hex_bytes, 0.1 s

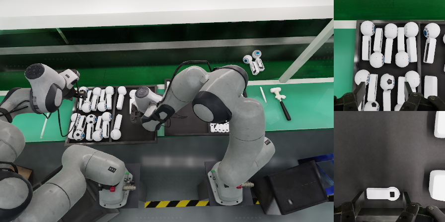R -123 1092 479, 2 100 -1, -1 1 100, 68. L -491 862 532, -1 96 26, 100 0 6, 68. Camera 1109, -2 89 46, 100 2 0

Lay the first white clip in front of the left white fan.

7FD8007728008008003A98008008008008008003AF
